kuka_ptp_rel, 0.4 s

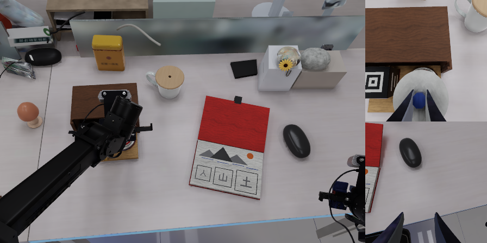R joints -38 55 51 -49 -18 -22, 233 -430 170, 63 -14 -77, -21 -98 0, 39. L joints -29 108 87 -35 -21 -28, 443 107 122, 62 4 -78, 5 -100 -1, 16. Camera 30 15 865, 49 -9 -86, -7 -100 7

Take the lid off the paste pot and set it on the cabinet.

R: GRIP(40.2)
L: PTP_REL {A1 0.06, A2 -0.08, A3 -0.12, A4 0.05, A5 0.16, A6 -0.05}
L: GRIP(0.0)
